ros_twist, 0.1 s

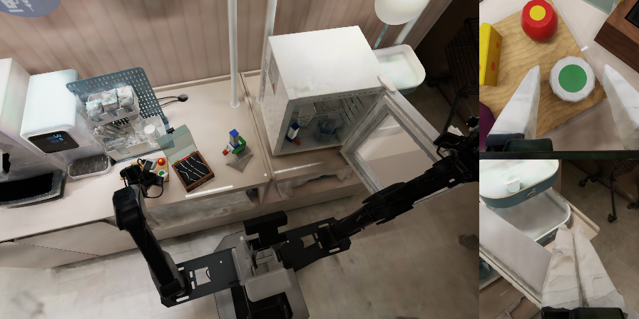R 160 -645 493, 69 -64 -35, -68 -73 1, 0. L 487 329 47, 59 -39 -70, -56 -83 0, 56. Camera -51 93 1136, 41 -12 -90, -28 -96 0

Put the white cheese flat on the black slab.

right_twist: {linear: {x: 0.000, y: 0.000, z: 0.000}, angular: {x: 0.00, y: 0.00, z: 0.00}}
right_gripper: {position: 0.000}
left_twist: {linear: {x: 0.002, y: -0.007, z: -0.023}, angular: {x: -0.01, y: -0.03, z: -0.01}}
left_gripper: {position: 0.049}
